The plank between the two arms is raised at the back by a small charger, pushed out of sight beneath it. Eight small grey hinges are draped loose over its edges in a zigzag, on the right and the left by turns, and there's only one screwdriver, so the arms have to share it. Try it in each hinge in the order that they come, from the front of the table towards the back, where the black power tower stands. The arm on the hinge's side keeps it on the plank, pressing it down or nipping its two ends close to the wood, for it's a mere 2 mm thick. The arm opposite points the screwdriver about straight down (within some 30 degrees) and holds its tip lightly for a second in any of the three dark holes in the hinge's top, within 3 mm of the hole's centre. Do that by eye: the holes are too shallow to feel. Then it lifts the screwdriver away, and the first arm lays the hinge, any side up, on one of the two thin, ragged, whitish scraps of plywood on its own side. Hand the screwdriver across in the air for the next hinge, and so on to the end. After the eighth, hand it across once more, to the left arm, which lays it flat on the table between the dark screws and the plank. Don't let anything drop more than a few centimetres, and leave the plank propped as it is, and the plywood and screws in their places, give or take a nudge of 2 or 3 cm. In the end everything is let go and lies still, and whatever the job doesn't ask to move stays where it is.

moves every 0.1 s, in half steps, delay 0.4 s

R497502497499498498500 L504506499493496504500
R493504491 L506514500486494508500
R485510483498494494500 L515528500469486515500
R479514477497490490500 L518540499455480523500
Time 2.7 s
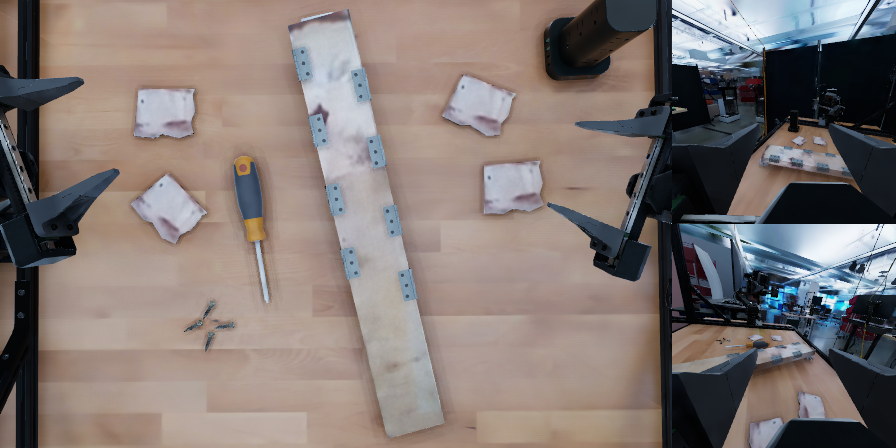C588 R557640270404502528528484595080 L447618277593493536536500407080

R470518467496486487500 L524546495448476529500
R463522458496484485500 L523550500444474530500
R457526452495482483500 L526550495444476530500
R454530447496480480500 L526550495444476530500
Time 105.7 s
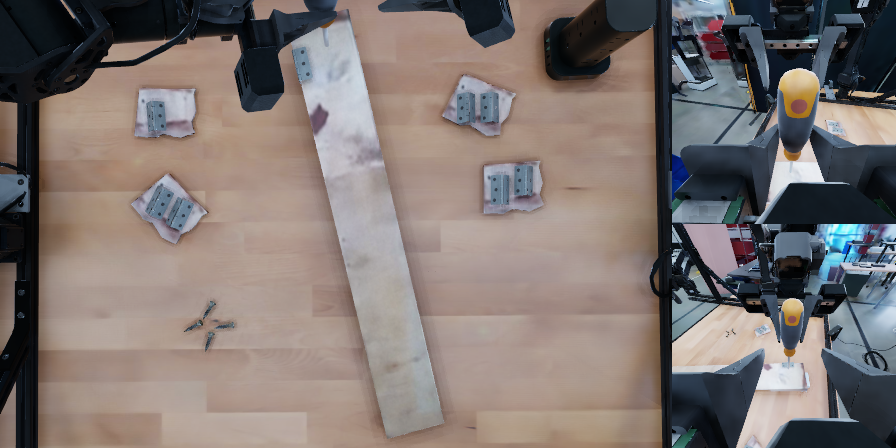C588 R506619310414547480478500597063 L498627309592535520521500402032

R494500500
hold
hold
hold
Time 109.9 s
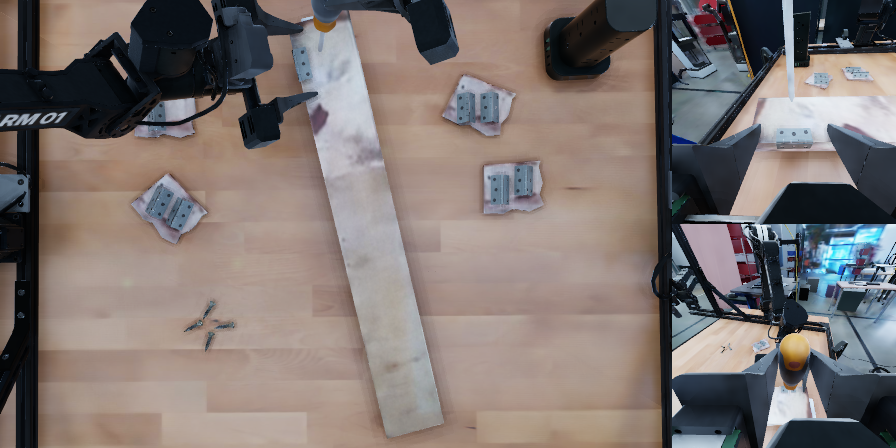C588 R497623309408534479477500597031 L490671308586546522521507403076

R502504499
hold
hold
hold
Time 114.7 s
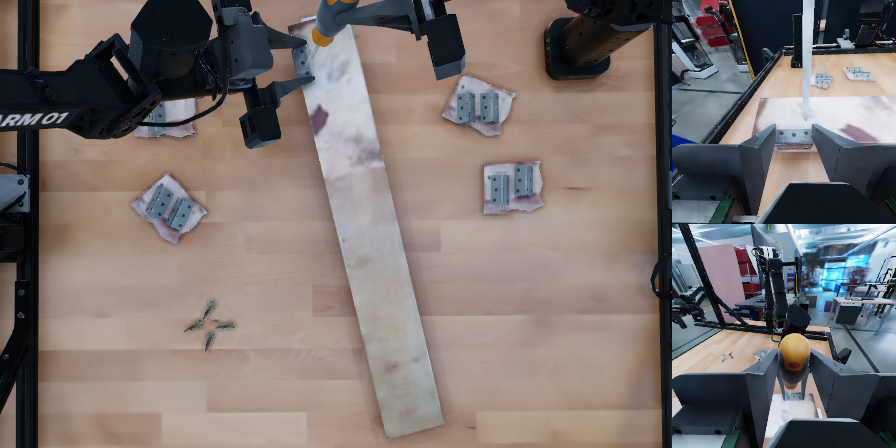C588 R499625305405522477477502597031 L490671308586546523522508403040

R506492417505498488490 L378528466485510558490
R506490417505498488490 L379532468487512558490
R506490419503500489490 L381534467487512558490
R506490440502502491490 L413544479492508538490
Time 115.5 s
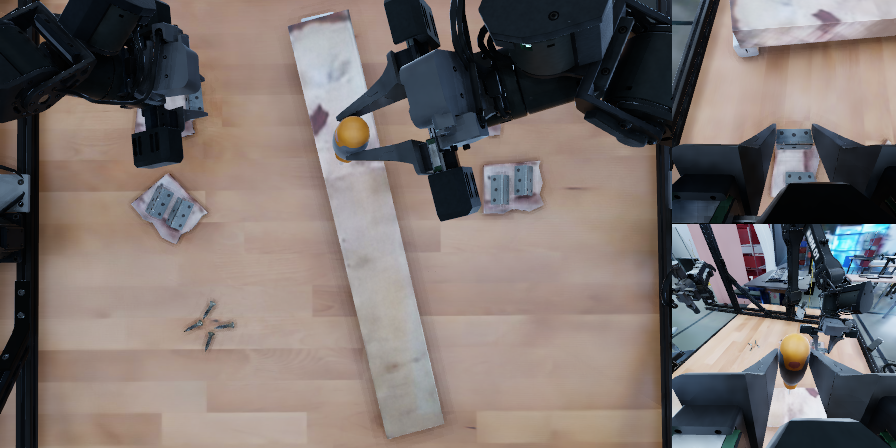C588 R501624273412541478477501597031 L453677297548588504508501400040

R500490500 L503500503
R501490498
R500490500
R500492500
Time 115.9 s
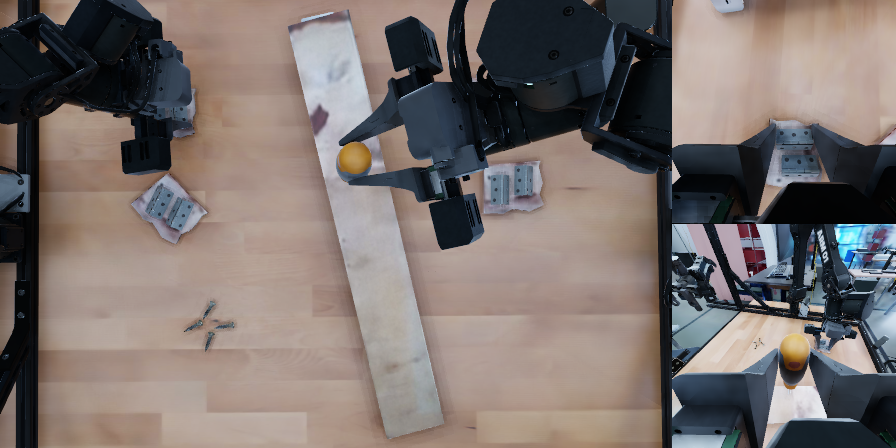C588 R502624269413544479477501597031 L449685296543590503507500400040

R500494500
hold
hold
hold
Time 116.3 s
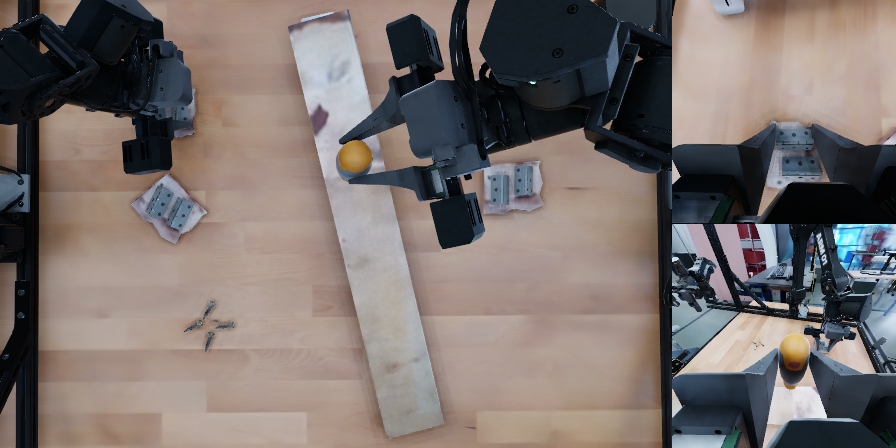C588 R502623269412543479477500597031 L449685297543590503507500400040

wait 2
L502500499500500500525
L502500499500500500525
L502500499500500500519
L502498501502500499505
hold
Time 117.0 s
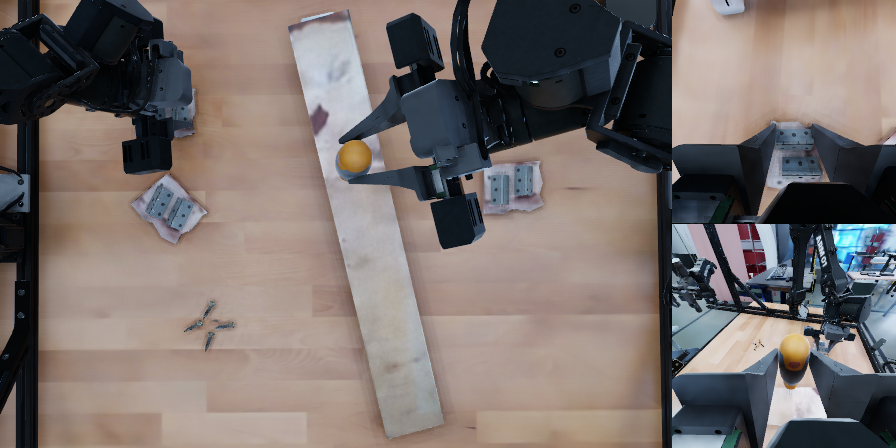C588 R502623269412543479477500597031 L449685297543590503507500400042

hold
hold
L500484500
L498470501
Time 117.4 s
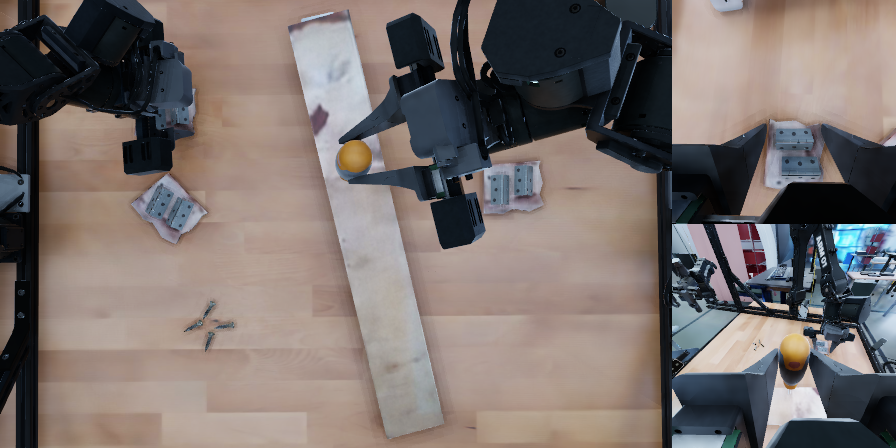C588 R502623269412543479477500597031 L449686296543590503507500400063

L514438490502498491500
L528416475501498483500
L554406457504494470500
L570408445506492461500
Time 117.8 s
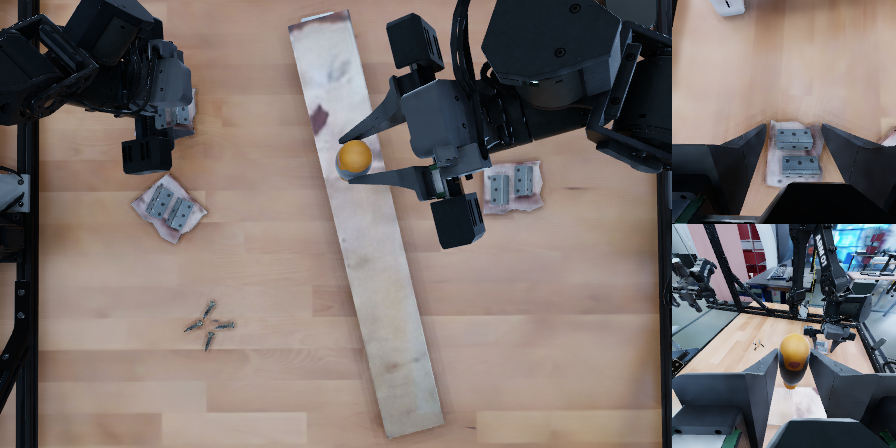C588 R502623269412543479477500597031 L449684297543590503507501400063

L576408439504492457500
L573408442504492457500
L573406442504492457500
L573406442507490459500
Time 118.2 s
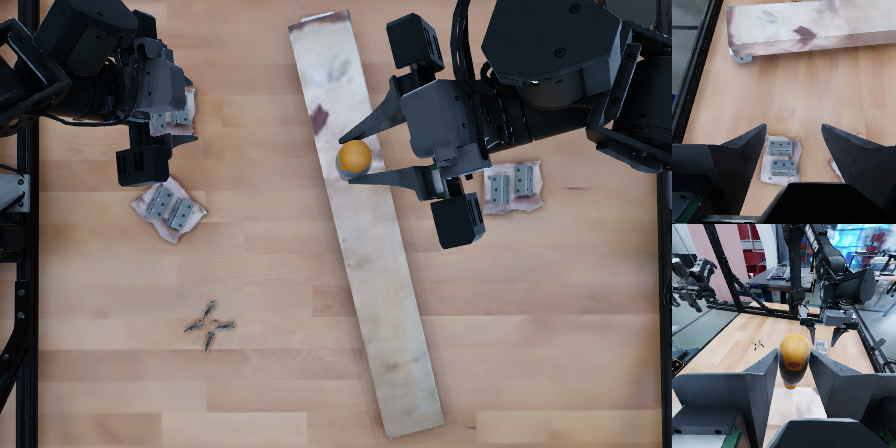C588 R502623269412543479477500597031 L456668290555583506509501400063

L575406441505490459500
L575406443504490457500
L583426464505494465500
L593446482504496476500
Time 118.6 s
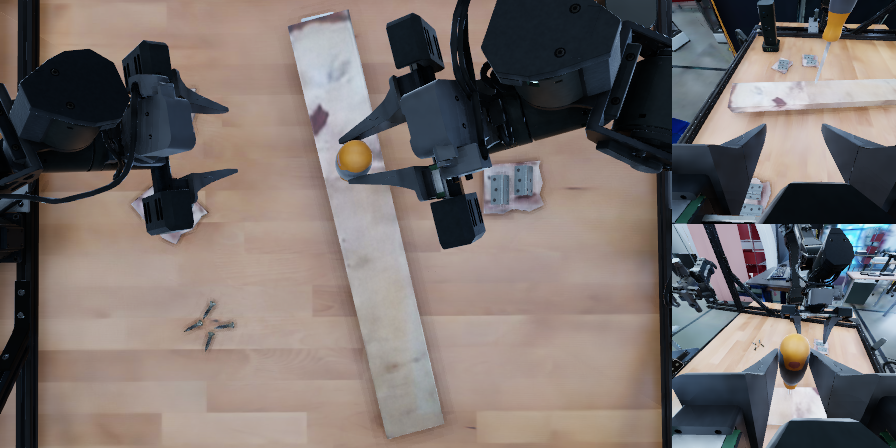C588 R502623269412543479477500597031 L471649278577563512515501401063

L591472505503496489500
L584488511
L563498515
L544500508
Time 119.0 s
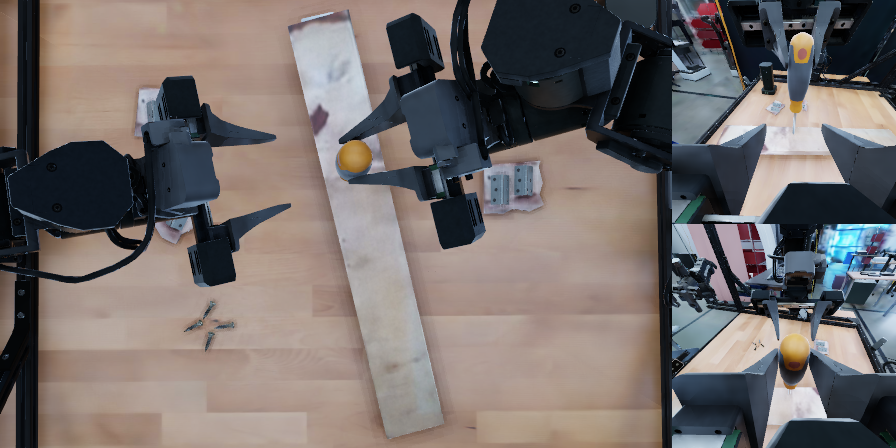C588 R502623269412543479477500597031 L488633269589541519521500402063

L520500505
L507500502
hold
hold
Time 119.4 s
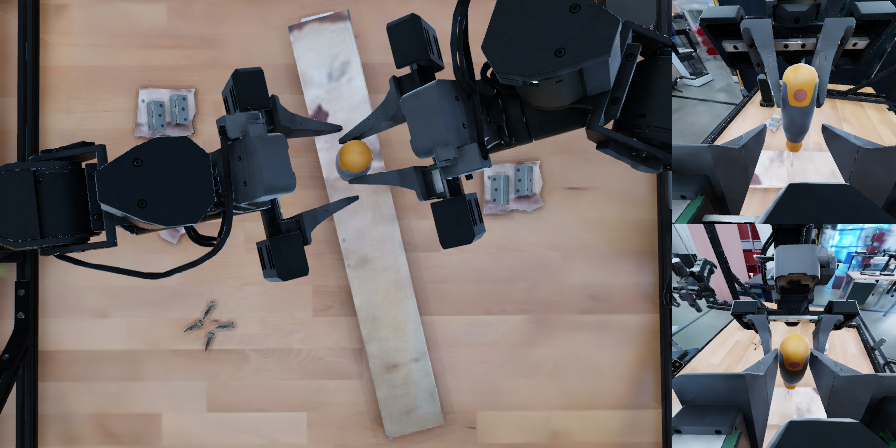C588 R502623269412543479477500597031 L502631271590539521522500402063

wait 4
L502500499500500500460
L503500497500500500460
L503500497500500500466
L500500500500500500485
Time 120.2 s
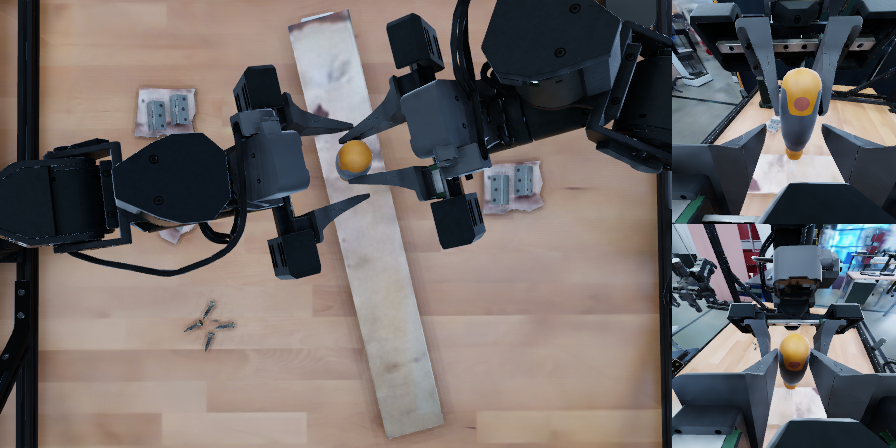C588 R502623269412543479477500597031 L504631271590539520522500402063

L500500500500500500488
L500500500500500500488
L500500500500500500488
R500500500500500500534
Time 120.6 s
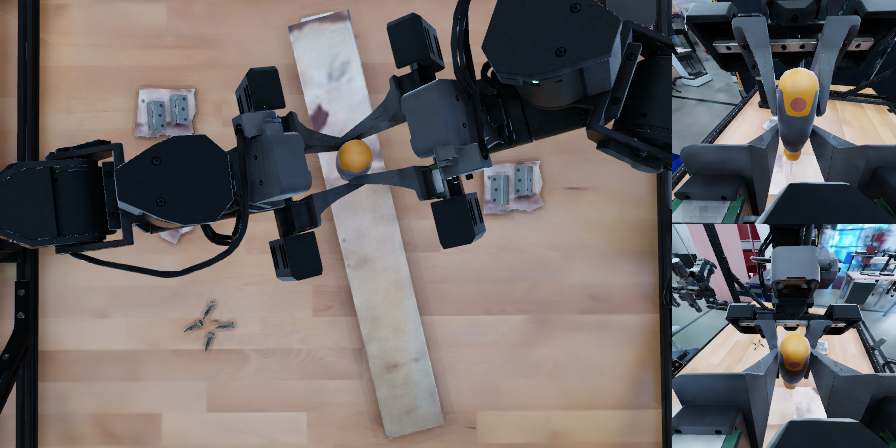C588 R502623269412543479477500597031 L505631271590539520522500402032

R500502500500500500534
R500500500500500500525
R500500500500500500506
hold
hold
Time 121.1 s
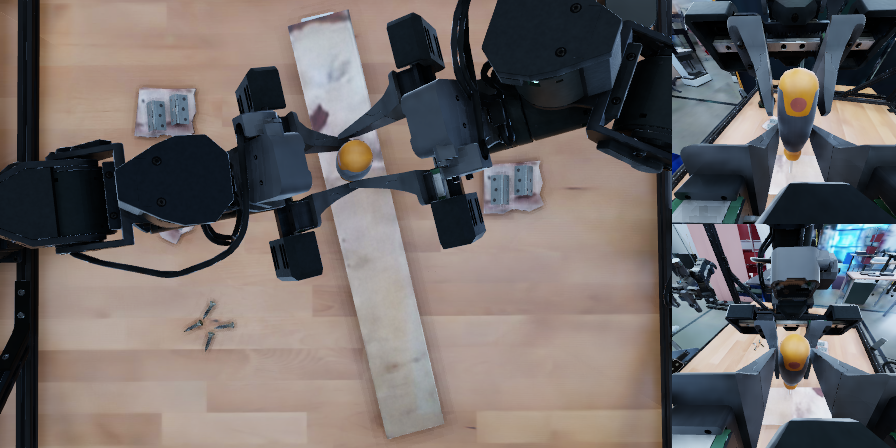C588 R502623269412543479477500597048 L505632271590539520522500402032

hold
R513502502
R524502506
R551502512
R571500517
R587504519 L496504493493494504490
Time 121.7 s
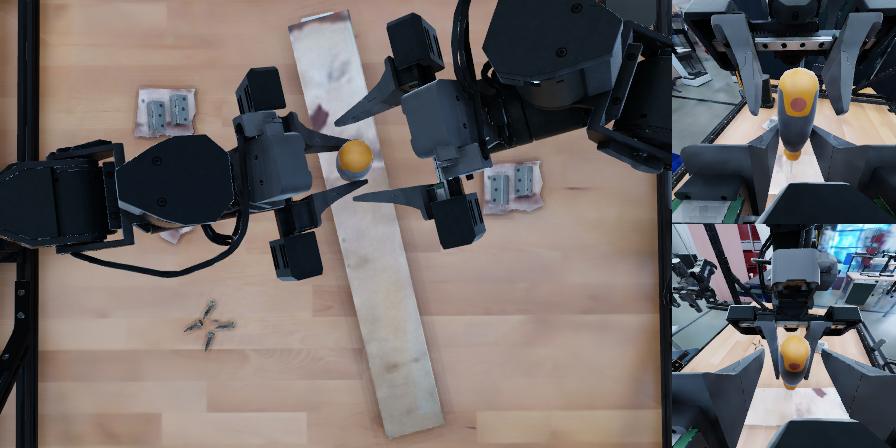C588 R502623269412542479477500597063 L505632271590539520522500402032

R589502520 L490506488486490508490
R588504517 L480510474469476517490
R582502518 L471516465459466524490
R560502514 L465518456452460530490
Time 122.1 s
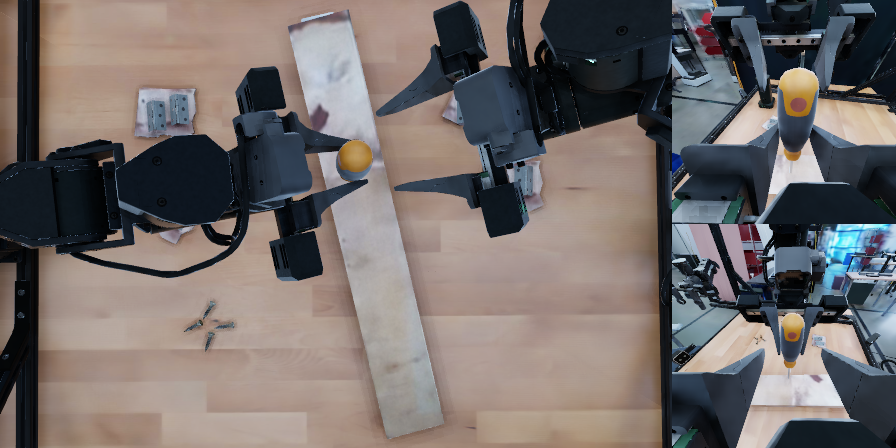C588 R513622272412542479477500597063 L505632270590539520522500402032

R540500509 L464518454451458531490
R517500501 L463520450449458531490
R506500500 L464520452448456529490
L464522452449458531490
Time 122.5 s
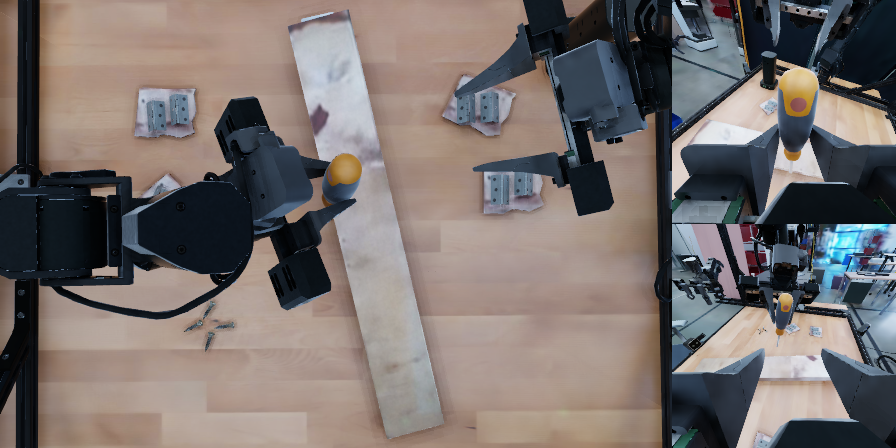C588 R530622276412542479477500597063 L500634265579556525540484410032

L464524452449458531490
L467540455449458531490
L470554459449458531490
L475576463449458531490
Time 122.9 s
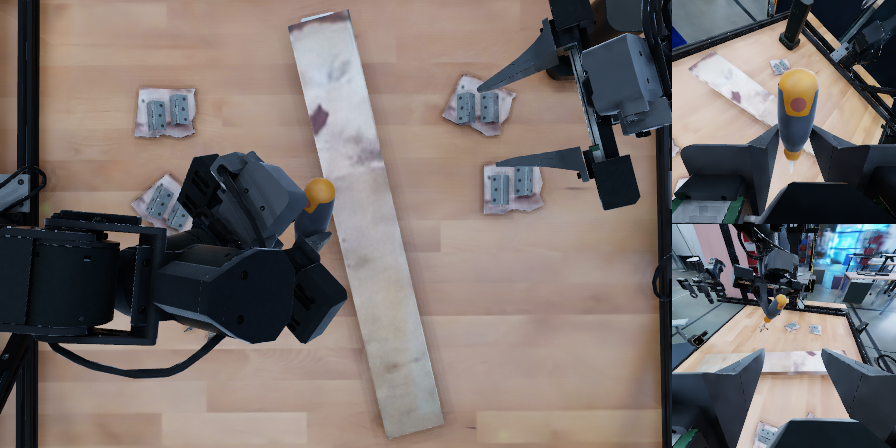C588 R534622277412542479477500597063 L492637255557579522570469435032

L478590467449458531490
L481602470449458533490
L484604471449458531490
L486606473454460528490
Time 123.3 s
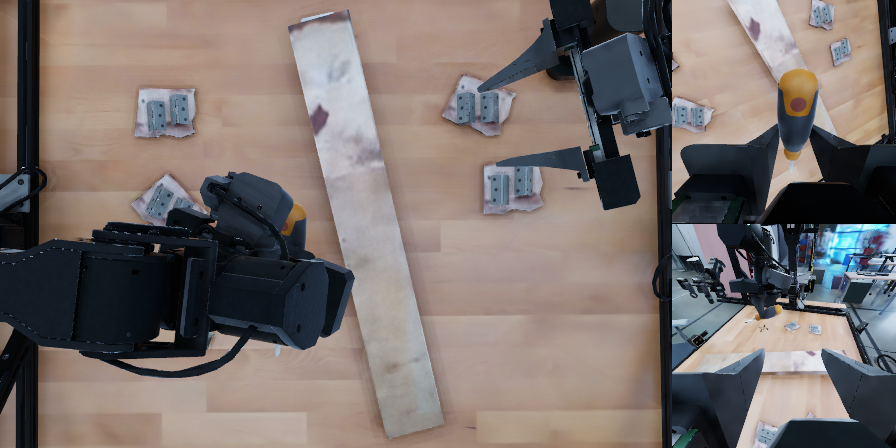C588 R534622277412542479477500597063 L486646246533594505591470471032

L487608475458464527490
L494594485473480516490
L498578494490492507490
L502550501
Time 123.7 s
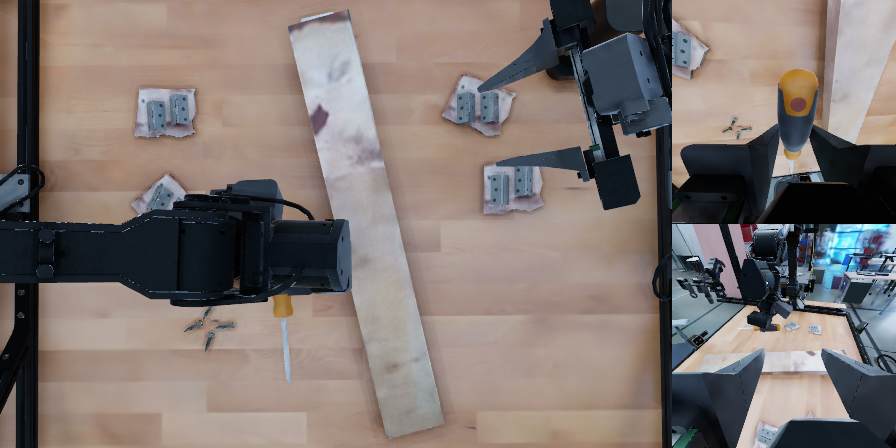C588 R534622277412542479477500597063 L482666240514597478599488507032

L500534500
L500516500
L498506499
L498504501
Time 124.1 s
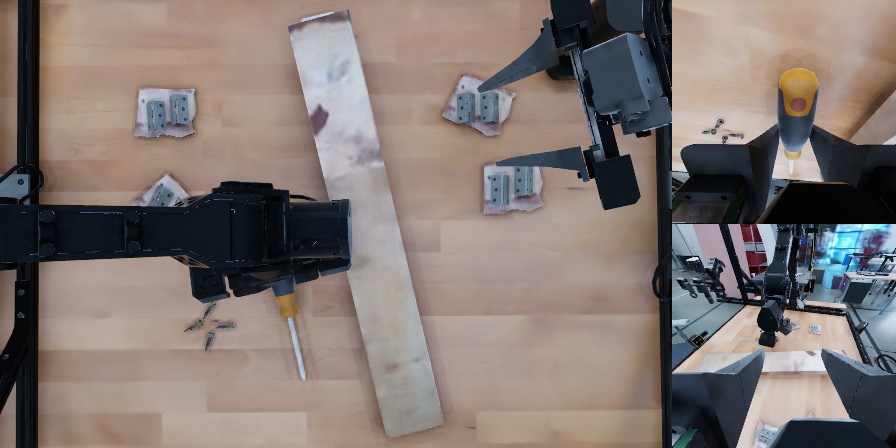C588 R534622277412542479477500597063 L481683238508593465598500521032

L498504501
hold
L498504501
hold
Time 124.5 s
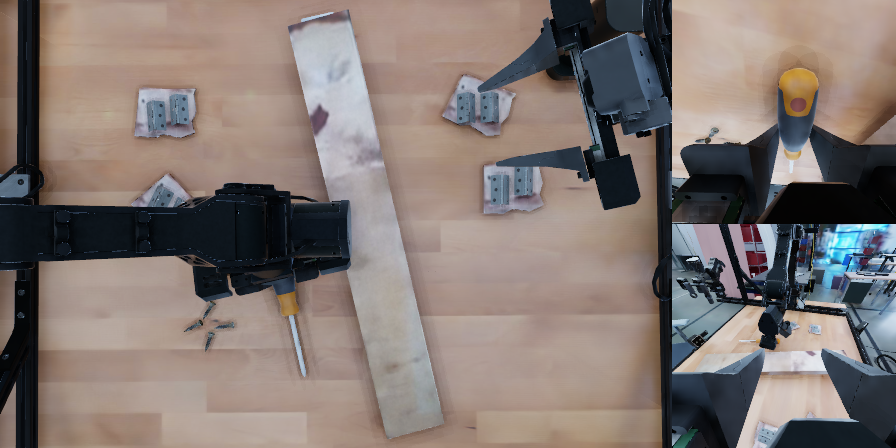C588 R534622277412542479477500597063 L481685238508593465598499521032

L498502501500500500534
L498502501500500500534
L499502498500500500526
L502498499499500498507
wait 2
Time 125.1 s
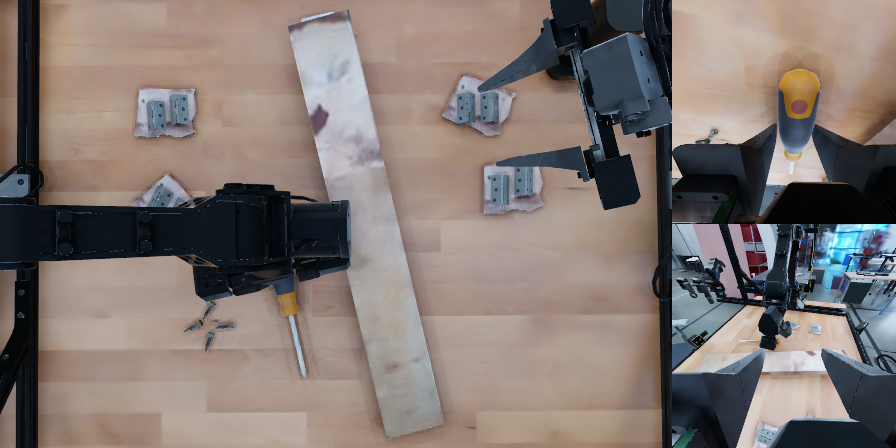C588 R534622277412542479477500597063 L481686238508593465598500521048

hold
hold
hold
L498486499
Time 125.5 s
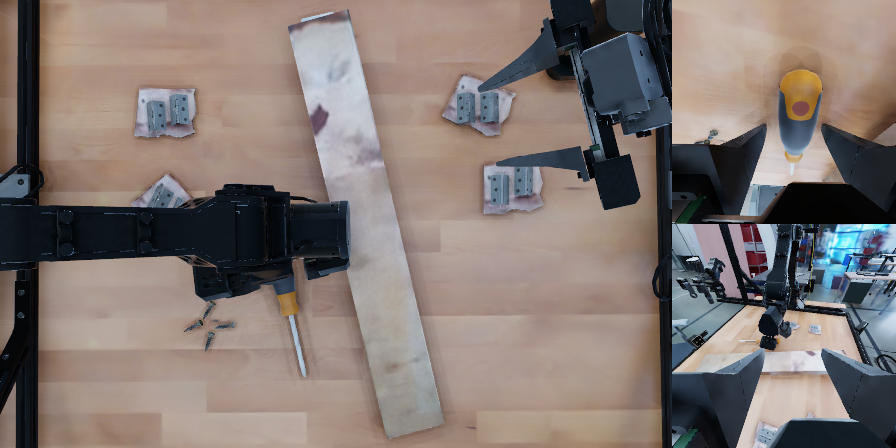C588 R534622277412542479477500597063 L481686238508593465598499521063

L496470499
L487442498
L482422495
L480410495
L480410495
L487432498
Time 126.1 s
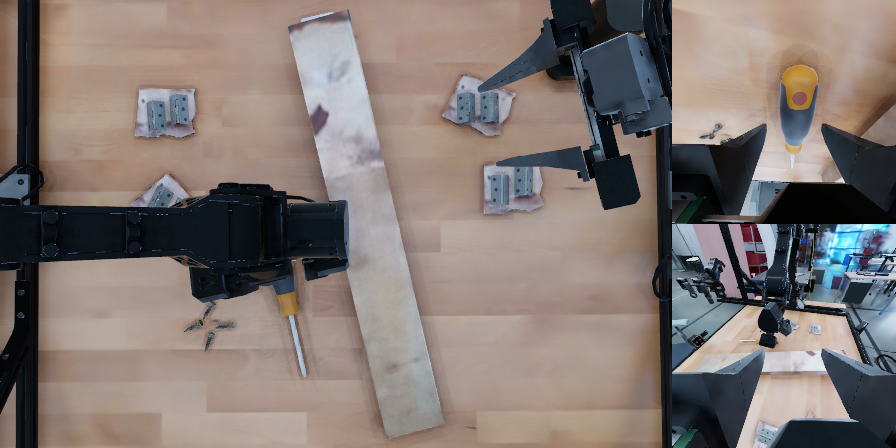C588 R534622277412542479477500597063 L480682238509593465598499521063

L491456498
L495480497
L498494499
hold
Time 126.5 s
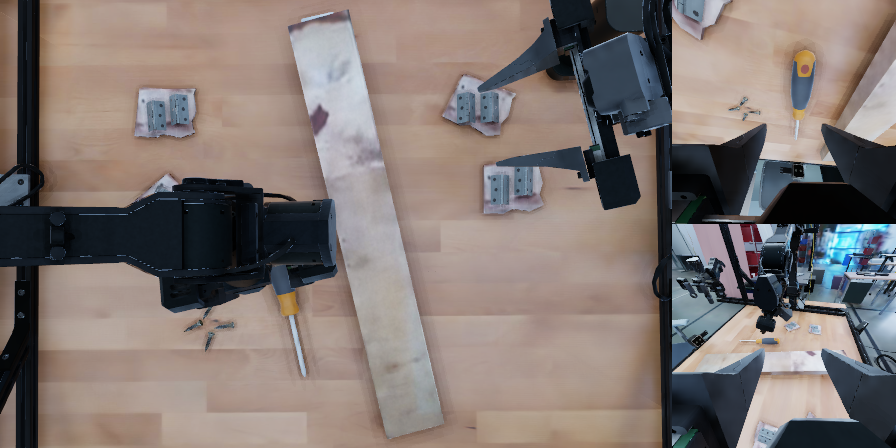C588 R534622277412542479477500597063 L476665237509593465598499521063

hold
hold
hold
hold
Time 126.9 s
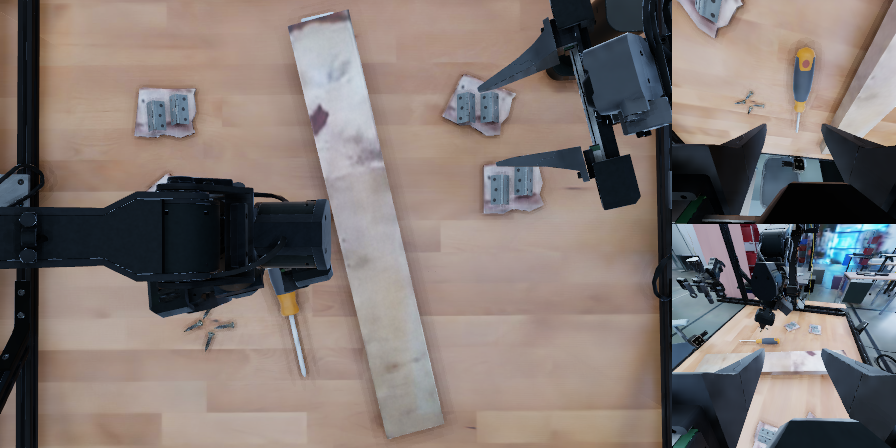C588 R534622277412542479477500597063 L476661237509593465598499521063

hold
hold
hold
hold
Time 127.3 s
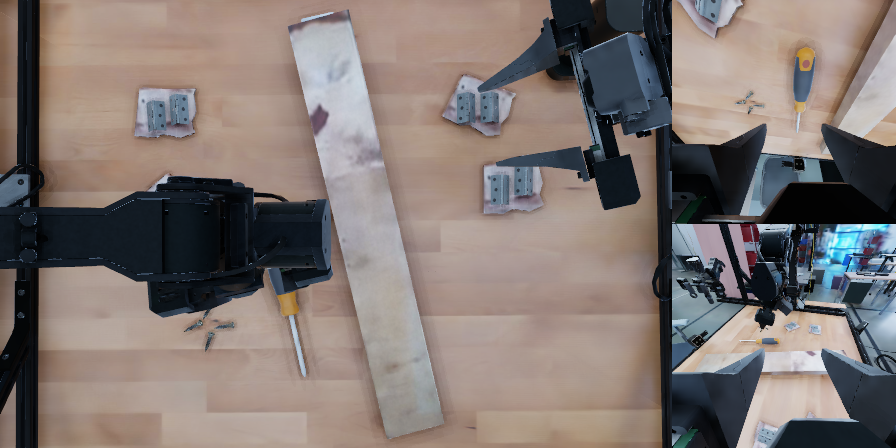C588 R534622277412542479477500597063 L475661237508593465598499521063

hold
hold
hold
hold
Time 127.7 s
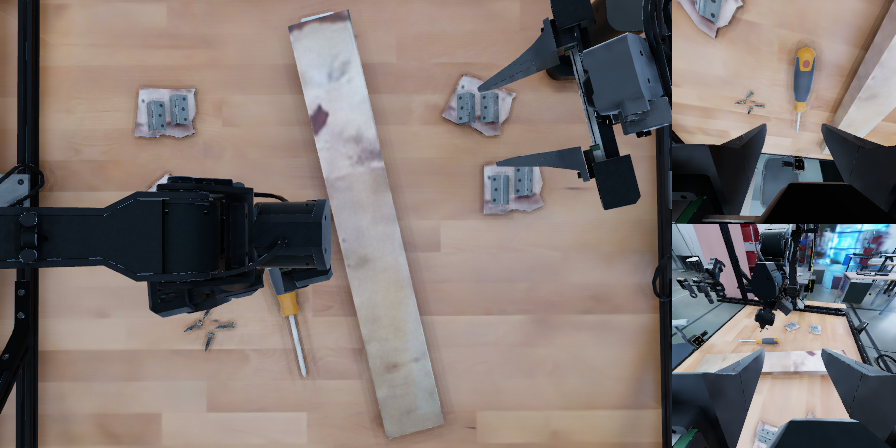C588 R534622277412542479477500597063 L475661237508593465598499521063

done
